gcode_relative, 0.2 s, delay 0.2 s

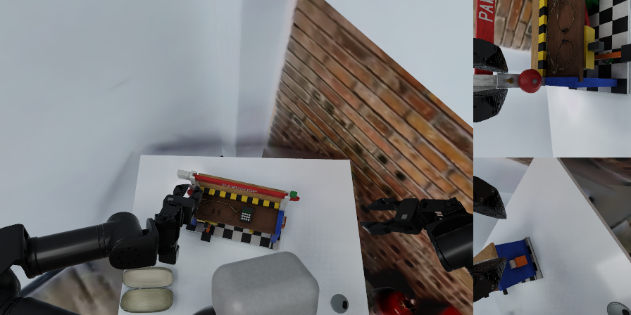R 352 -354 229, 21 55 -81, -84 52 13, 56. L 424 168 243, 69 -14 -71, 19 98 0, 21. Camera 75 47 1248, 41 -1 -91, 1 -100 2

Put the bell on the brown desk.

T1 G91 G1 X0.0 Y0.0 Z0.0 A0.0 B0.0 C0.0 S56.2
T2 G91 G1 X-0.2 Y-0.2 Z-0.4 A0.0 B0.0 C0.0 S0.0
